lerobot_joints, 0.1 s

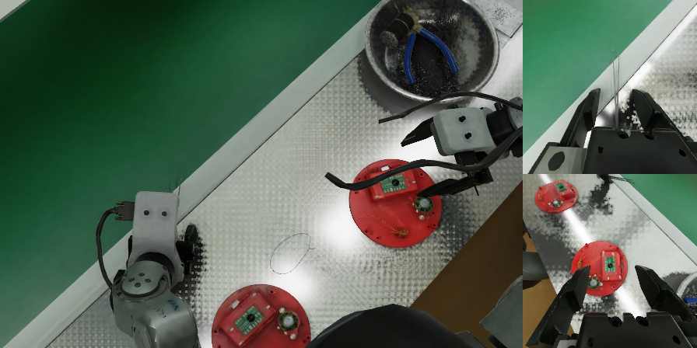R joints 18 -58 -15 10 24 -14 71, 159 -283 67, 37 61 -70, 85 -53 -1, 65. L joints -39 3 -17 6 22 58 -39, 329 -2 11, 45 -48 -76, -74 -67 -1, 47. Camera 126 24 729, 23 -22 -95, -68 -73 0
{"right_j1.pos": 17.9, "right_j2.pos": -57.6, "right_j3.pos": -15.4, "right_j4.pos": 9.8, "right_j5.pos": 24.1, "right_j6.pos": -13.9, "right_j7.pos": 70.6, "right_grip.pos": 79, "left_j1.pos": -38.9, "left_j2.pos": 2.6, "left_j3.pos": -16.7, "left_j4.pos": 6.3, "left_j5.pos": 22.2, "left_j6.pos": 58.5, "left_j7.pos": -39.0, "left_grip.pos": 57}

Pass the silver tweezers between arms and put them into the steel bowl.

{"right_j1.pos": 17.9, "right_j2.pos": -57.6, "right_j3.pos": -15.4, "right_j4.pos": 9.8, "right_j5.pos": 24.1, "right_j6.pos": -13.9, "right_j7.pos": 70.6, "right_grip.pos": 79, "left_j1.pos": -38.2, "left_j2.pos": 2.3, "left_j3.pos": -16.1, "left_j4.pos": 8.2, "left_j5.pos": 21.7, "left_j6.pos": 56.6, "left_j7.pos": -38.6, "left_grip.pos": 56}
